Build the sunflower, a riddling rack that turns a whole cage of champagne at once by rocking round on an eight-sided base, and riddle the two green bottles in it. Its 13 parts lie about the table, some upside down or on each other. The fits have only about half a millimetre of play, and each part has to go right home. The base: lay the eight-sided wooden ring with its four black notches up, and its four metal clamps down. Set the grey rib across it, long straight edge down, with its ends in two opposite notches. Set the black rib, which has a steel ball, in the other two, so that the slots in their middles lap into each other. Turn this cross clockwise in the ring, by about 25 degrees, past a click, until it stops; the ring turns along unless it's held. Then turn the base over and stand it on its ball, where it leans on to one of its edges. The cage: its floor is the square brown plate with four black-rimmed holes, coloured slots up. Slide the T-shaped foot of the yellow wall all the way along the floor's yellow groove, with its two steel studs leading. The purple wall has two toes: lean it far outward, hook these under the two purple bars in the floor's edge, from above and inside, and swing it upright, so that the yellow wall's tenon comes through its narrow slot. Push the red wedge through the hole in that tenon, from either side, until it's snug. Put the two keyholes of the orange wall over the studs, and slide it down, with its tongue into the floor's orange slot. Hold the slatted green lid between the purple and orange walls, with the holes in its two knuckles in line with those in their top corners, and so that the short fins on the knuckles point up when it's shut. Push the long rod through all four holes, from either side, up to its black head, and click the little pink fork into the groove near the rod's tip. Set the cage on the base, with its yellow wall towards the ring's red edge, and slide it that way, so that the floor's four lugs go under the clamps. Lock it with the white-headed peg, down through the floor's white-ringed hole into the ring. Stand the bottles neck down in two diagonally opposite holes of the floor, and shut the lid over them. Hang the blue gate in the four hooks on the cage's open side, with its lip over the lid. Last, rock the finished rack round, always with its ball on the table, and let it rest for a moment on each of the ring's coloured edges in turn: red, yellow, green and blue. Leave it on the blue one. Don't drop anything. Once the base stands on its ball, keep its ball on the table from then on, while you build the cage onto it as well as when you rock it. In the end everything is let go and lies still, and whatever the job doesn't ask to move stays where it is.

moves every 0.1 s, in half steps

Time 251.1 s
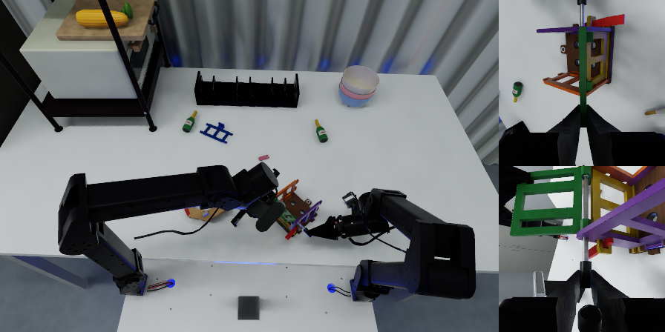C556 R543691323407536496533589530011 L516675340542583537437556446006

R486498514500500498490
R482498519
R484498516
R488500514
R493500509
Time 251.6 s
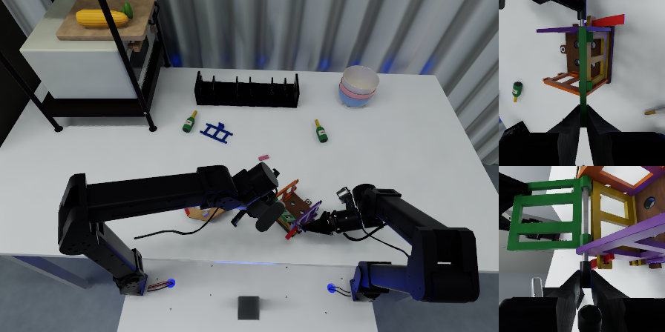C556 R540691326407537496534589530011 L516675340542583537437556446006

R493500509
R491500509
R490500512
R492500511
R495500507
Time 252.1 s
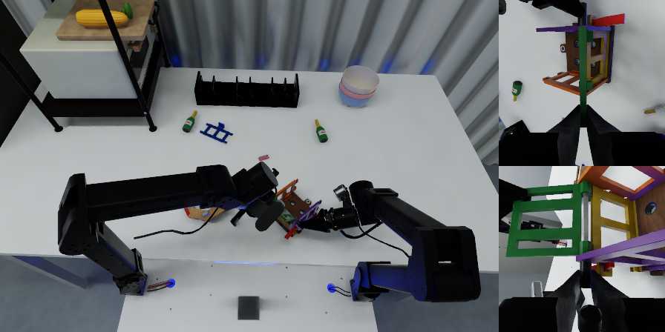C556 R538691328407537495534589530011 L515675340541583538438556445006

R499500504
hold
hold
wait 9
R500500500500502500515 L499504494505500493495
R500500500500502500515 L494508489512500484495
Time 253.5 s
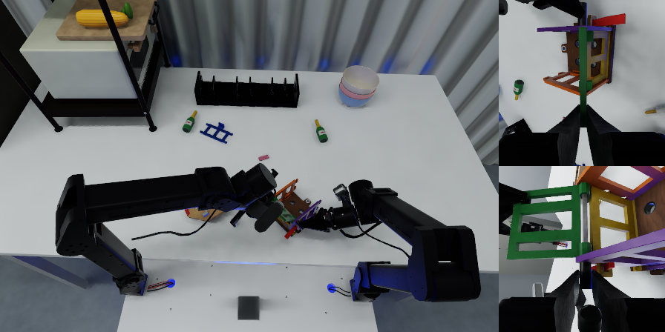C556 R538691329407537496535589529018 L515676340544581540439559447006

R500500500502500500512 L495506493508500489516
R499500494 L494500499503500495516
R499500494 L494500503502498502513
R499500494 L488500512505494503500
R499500496 L486498514505494503500
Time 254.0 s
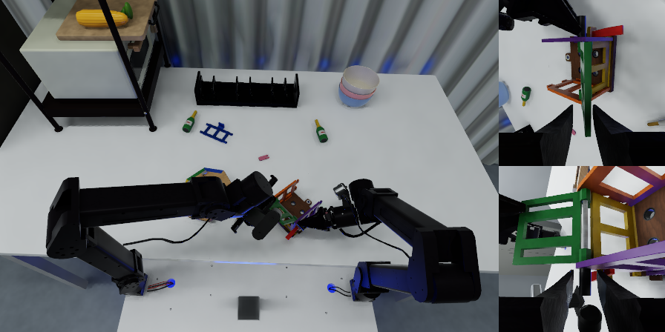C556 R538691329407537497535589530024 L517676337550578539441563449021

R499500496 L484500516505494505500
L486500512505494503500
L489500508
L494500503
hold
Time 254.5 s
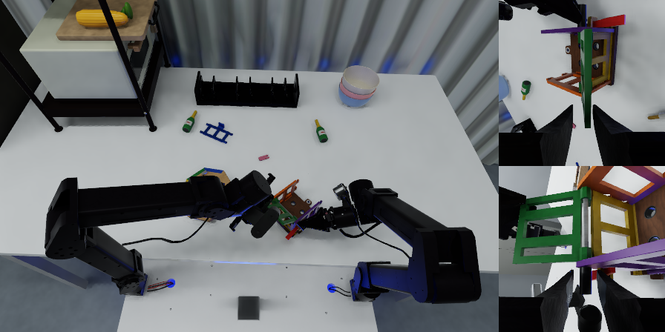C556 R538691329407537496535589530024 L515676339547578542442563449021

hold
R520492501
R542484500
R552480499 L488478490
R550478495 L475458479
R529486494 L486452498487488494515
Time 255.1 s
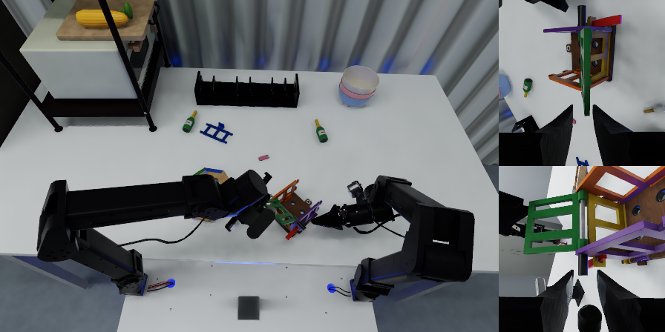C556 R547688329407537497535589529024 L512671337547577542443563448023

R509492495 L501460524476476487515
L520484568460462477509
L531500593451454471500
L533522619447448465492
L532534627446446461492
